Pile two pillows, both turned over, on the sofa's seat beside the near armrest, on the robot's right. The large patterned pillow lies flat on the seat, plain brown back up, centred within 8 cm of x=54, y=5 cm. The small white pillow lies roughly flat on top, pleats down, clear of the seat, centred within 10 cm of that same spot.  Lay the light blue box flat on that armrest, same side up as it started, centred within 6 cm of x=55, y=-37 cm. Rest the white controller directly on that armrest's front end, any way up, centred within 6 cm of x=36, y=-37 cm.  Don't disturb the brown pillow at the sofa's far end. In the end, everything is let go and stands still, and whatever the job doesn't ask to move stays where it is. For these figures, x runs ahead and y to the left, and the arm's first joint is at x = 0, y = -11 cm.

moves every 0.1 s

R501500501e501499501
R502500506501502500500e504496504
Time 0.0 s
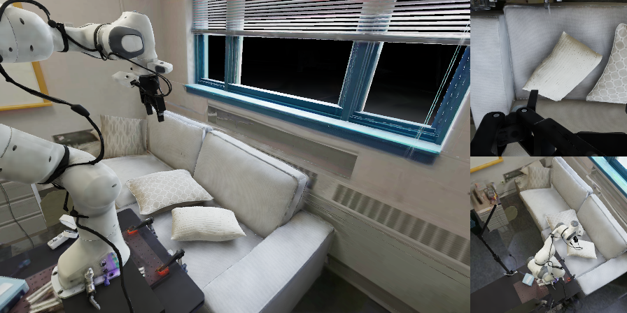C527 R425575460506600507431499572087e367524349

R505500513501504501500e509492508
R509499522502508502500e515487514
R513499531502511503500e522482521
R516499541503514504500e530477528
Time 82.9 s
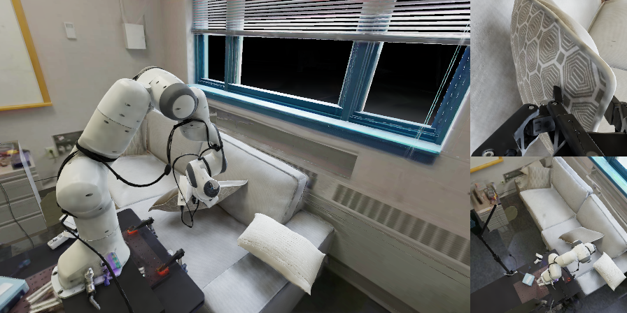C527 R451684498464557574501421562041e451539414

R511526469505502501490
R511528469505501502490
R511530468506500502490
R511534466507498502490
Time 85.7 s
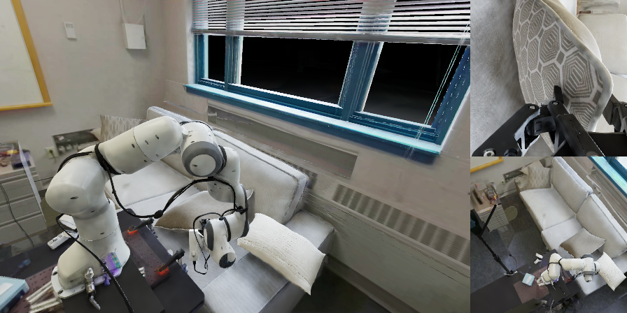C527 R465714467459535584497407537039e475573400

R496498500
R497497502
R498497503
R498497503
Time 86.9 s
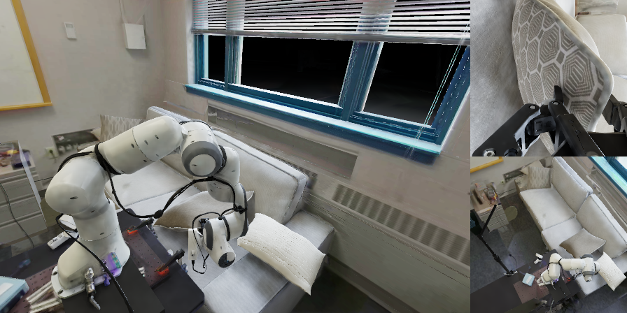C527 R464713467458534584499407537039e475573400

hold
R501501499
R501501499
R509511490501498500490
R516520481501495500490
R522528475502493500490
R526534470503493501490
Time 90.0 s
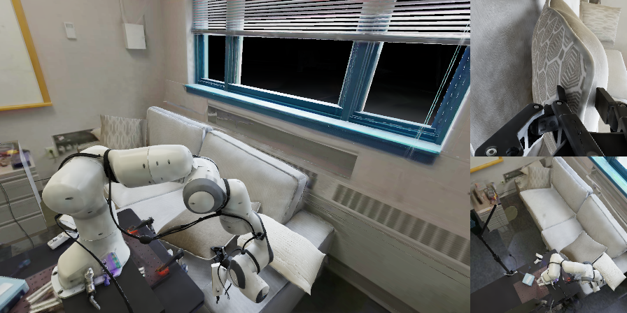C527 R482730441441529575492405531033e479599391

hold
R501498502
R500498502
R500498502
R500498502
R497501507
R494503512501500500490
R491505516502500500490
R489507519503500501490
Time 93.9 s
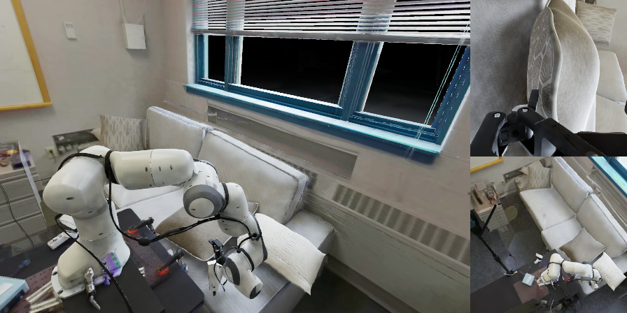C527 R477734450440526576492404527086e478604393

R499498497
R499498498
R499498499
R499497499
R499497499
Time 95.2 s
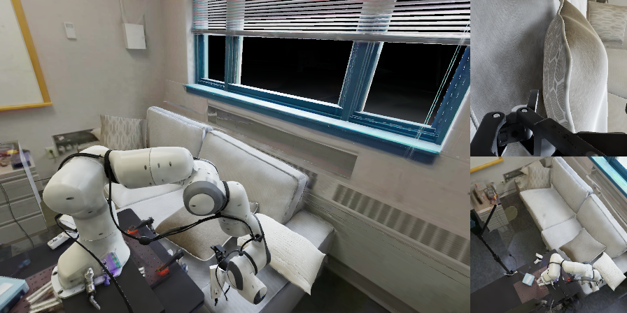C527 R481735440441534573492407537087e479600392

R513467477487499497500
R510449488490499497500
R509437496492499497500
R509433504491500495500
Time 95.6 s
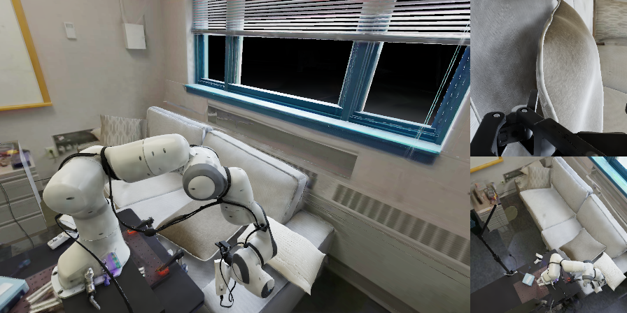C527 R487723436442539572491410542086e479586392

R510432509490502493500
R512438515488504488500
R515443520486506485500
R518447526484509482500
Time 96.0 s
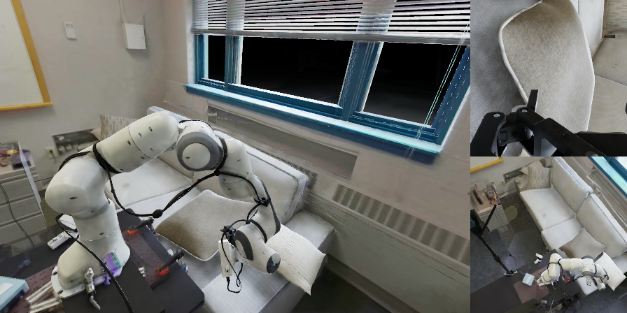C527 R494706440449550570483415549086e474566396

R519448528484510481500
R519449529483511480500
R519449528483512480500
R510463518488509485500
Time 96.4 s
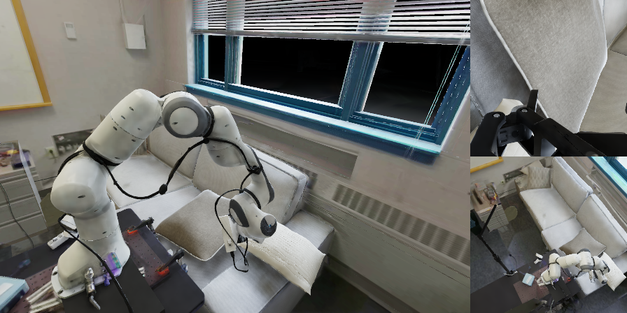C527 R502692450466568565473426562086e463547402

R501476508492506491500
R496489499495505495500
R497498495497504497500
R498501495497504498500
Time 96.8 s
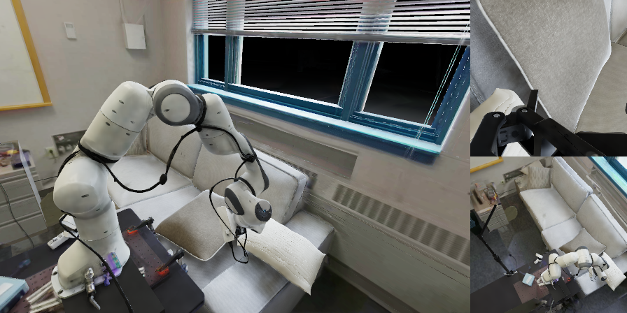C527 R502688451470572563471430566087e458541404

R499500497498503498500
R500498499499502498500
R500497501
R500497502
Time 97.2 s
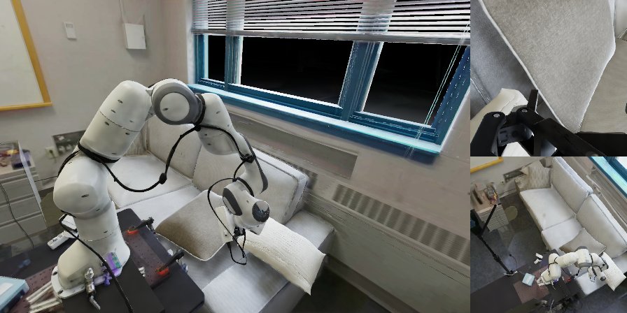C527 R502688450473573563473431567087e457540403

R499498503
R499500502
R499501502
hold
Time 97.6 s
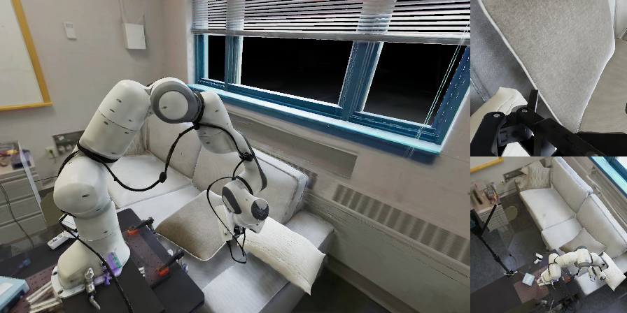C527 R502688450473573563472432567087e457539404

hold
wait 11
R500502500e501501500
R499502499499499501500e500501501
R496503498498498501500e500501501
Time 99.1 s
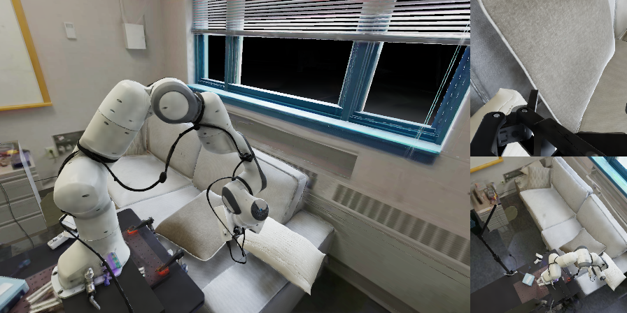C527 R501688450473573563472432567087e457540404

R492504497496497503500e500500502
R488505495494495504500e499500502
R482507492492493506500e499500503
R479507490490492507500e499500504
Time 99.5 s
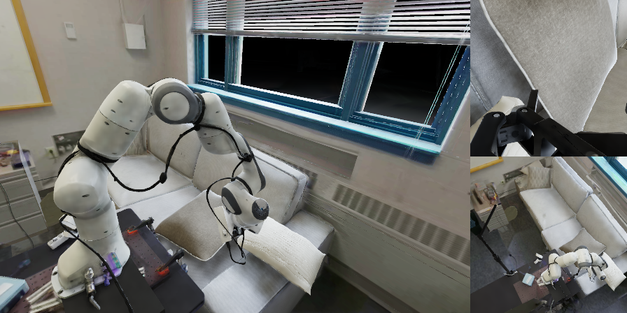C527 R499690449468574559470433568086e457540404

R476508488488492508500e498500505
R474509486487491508500e498500506
R472510484485490509500e497500507
R470510481483490509500e497500508
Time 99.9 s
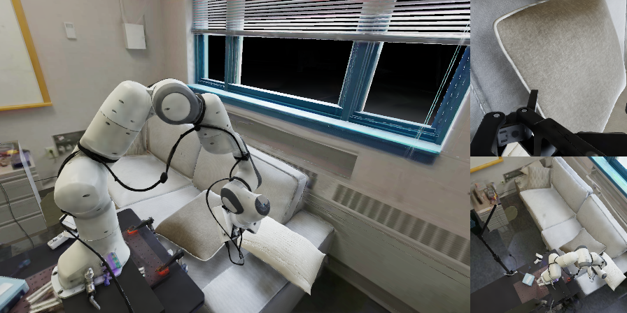C527 R492692445458577548468438572086e457541405

R470510477481489508500e497500508
R470510474480488508500e497500508
R472510471479488507500e496500508
R474509469477487506500e497500509
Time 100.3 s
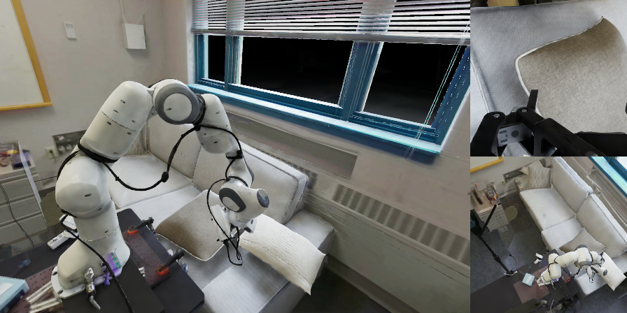C527 R484696438448580528462449577086e457541407

R476509466476487504500e496500509
R479508464475486503500e496500509
R482507462474486501500e496500510
R486506460474486499500e496500510
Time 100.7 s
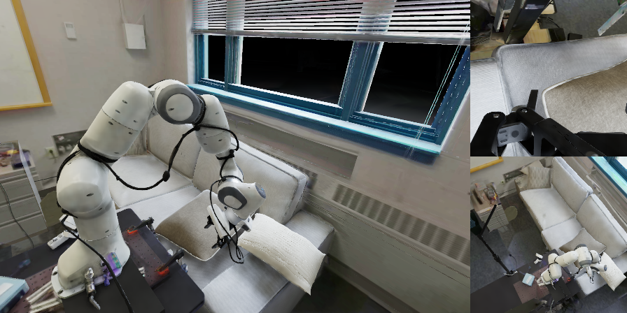C527 R478699428443582502452465580086e456542409

R491504459473485497500e496500510
R495503459473485495500e496501510
R501502460473484493500e496501510
R506501462474484491500e495501511
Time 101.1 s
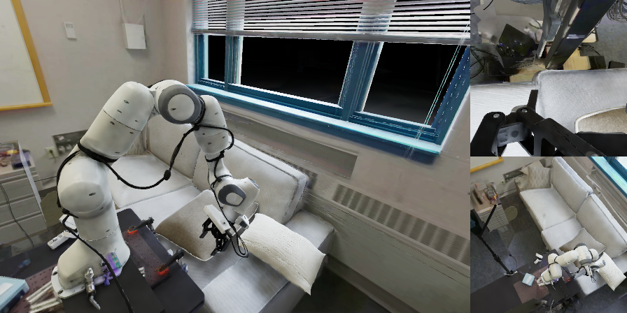C527 R477700417449581472437487577086e456543412

R511500464475483488500e495501511
R516499466477483486500e495501511
R520497470478482484500e495501511
R524496474480482482500e495501511
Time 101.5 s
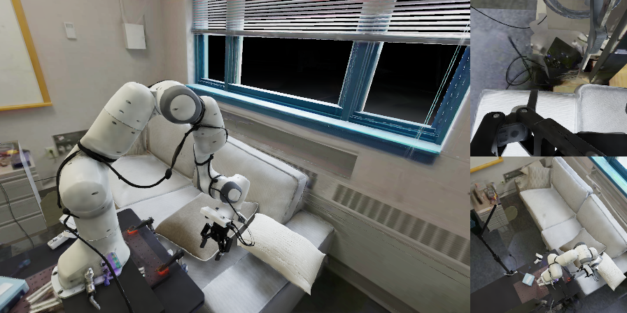C527 R482701408467578447424511564086e455543415

R528495478482481481500e495501511
R532495484484481480500e494501511
R534494489486480478500e495501511
R536494495489480477500e495501510
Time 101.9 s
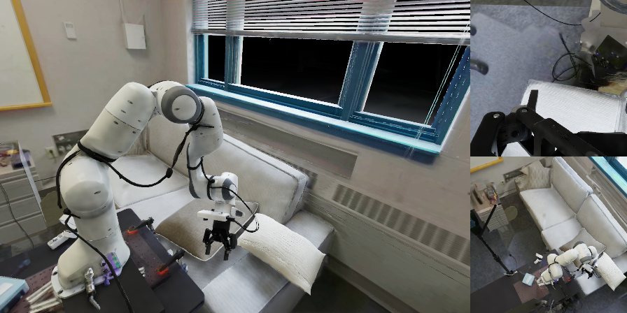C527 R491700404494573432416534543086e454544418

R536494501492479477500e494501510
R537494507494479477500e494501510
R536494512497479478500e494501510
R535494517499479478500e494501510
